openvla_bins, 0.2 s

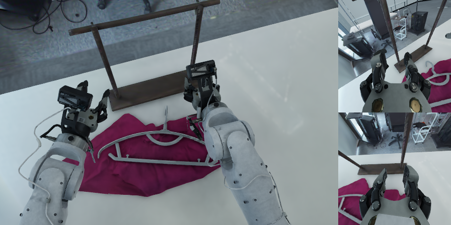R 74 -99 824, -27 -68 69, 96 -24 14, 45. L -194 -59 750, 23 -84 49, 95 30 8, 45. Camera 918, 0 -39 -92

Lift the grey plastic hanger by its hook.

107 158 142 101 142 148 96 123 141 122 132 116 164 97
